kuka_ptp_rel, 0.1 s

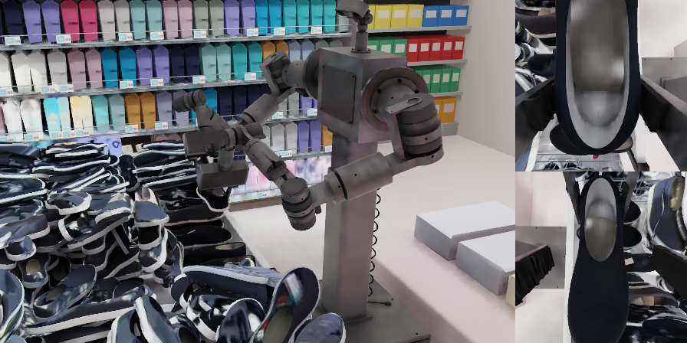R joints 150 -89 -102 -70 34 116 -48, 482 -61 396, 0 48 -88, 100 0 0, 91. L joints 21 80 -16 -78 -71 76 10, 480 13 340, 0 -48 -88, -100 1 0, 55. Camera 943 1675 1068, -32 -88 -34, -94 34 0

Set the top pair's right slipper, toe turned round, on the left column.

R: PTP_REL {A1 -0.36, A2 -0.02, A3 -0.22, A4 0.25, A5 -0.09, A6 -0.66, A7 -0.16}
R: GRIP(90.5)
L: PTP_REL {A1 -0.01, A2 0.04, A3 -0.03, A4 0.03, A5 -0.05, A6 0.00, A7 -0.02}
L: GRIP(15.7)
